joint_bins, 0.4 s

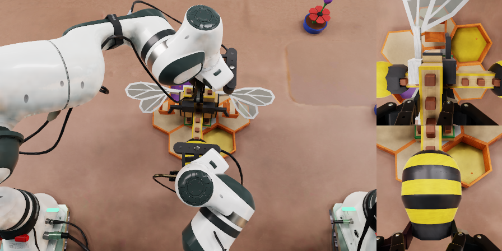R joints -21 -54 103 -126 49 131 57, 103 12 113, 28 -1 -96, -6 -100 0, 57. L joints -75 19 18 -106 -5 125 39, 338 -2 197, 0 0 -100, -100 7 0, 32. Camera -89 19 1042, 36 1 -93, 0 -100 -2

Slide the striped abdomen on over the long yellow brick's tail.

122 128 129 128 129 130 122 49 128 128 128 128 128 128 128 0
